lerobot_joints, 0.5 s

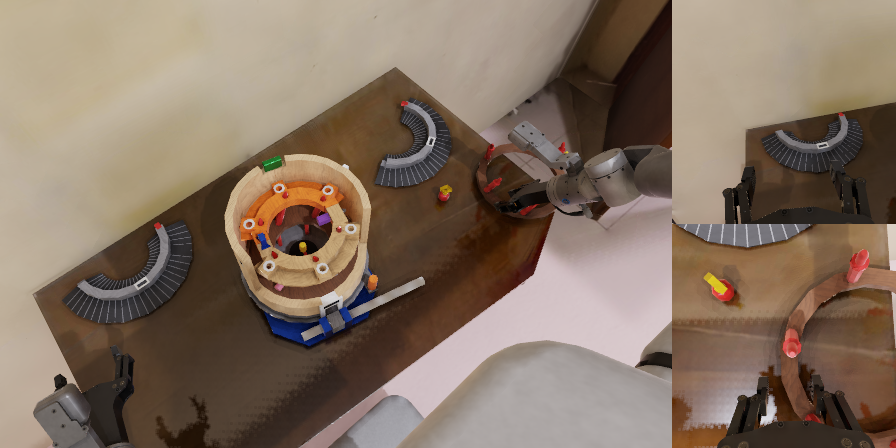R joints 28 94 -84 -88 90 5 7, 301 -563 53, 50 0 -87, -1 -100 0, 39. L joints -16 68 59 -121 -59 -10 42, 468 216 212, 96 -15 -26, -16 -99 -1, 72. Camera 130 48 901, 37 -31 -88, -65 -76 0
{"right_j1.pos": 28.0, "right_j2.pos": 94.0, "right_j3.pos": -83.7, "right_j4.pos": -87.5, "right_j5.pos": 89.9, "right_j6.pos": 5.3, "right_j7.pos": 7.1, "right_grip.pos": 54, "left_j1.pos": -16.3, "left_j2.pos": 68.1, "left_j3.pos": 59.5, "left_j4.pos": -120.6, "left_j5.pos": -58.7, "left_j6.pos": -9.8, "left_j7.pos": 42.3, "left_grip.pos": 99}

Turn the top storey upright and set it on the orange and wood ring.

{"right_j1.pos": 28.1, "right_j2.pos": 89.7, "right_j3.pos": -83.5, "right_j4.pos": -83.6, "right_j5.pos": 89.2, "right_j6.pos": 5.6, "right_j7.pos": 6.3, "right_grip.pos": 55, "left_j1.pos": -16.3, "left_j2.pos": 68.1, "left_j3.pos": 59.5, "left_j4.pos": -120.6, "left_j5.pos": -58.7, "left_j6.pos": -9.8, "left_j7.pos": 42.3, "left_grip.pos": 100}
